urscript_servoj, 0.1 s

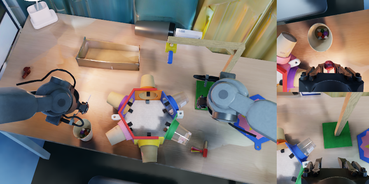R joints 31 41 -81 104 146 -22 60, 515 -187 173, 31 0 -95, -1 -100 0, 45. L joints -37 -34 104 -107 55 -25 36, 450 258 109, 24 -5 -97, 18 98 -1, 27. Camera 120 -13 1089, 40 7 -91, 18 -98 0
servoj([0.5369, 0.7148, -1.4176, 1.8107, 2.5527, -0.3779, 1.0389]) # right
rq_move(128) # right
servoj([-0.6543, -0.5957, 1.8084, -1.8679, 0.9529, -0.4405, 0.6196]) # left
rq_move(177) # left

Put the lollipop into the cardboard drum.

rq_move(130) # right
servoj([-0.6571, -0.6572, 1.7865, -1.8746, 0.9329, -0.4413, 0.6387]) # left
rq_move(255) # left
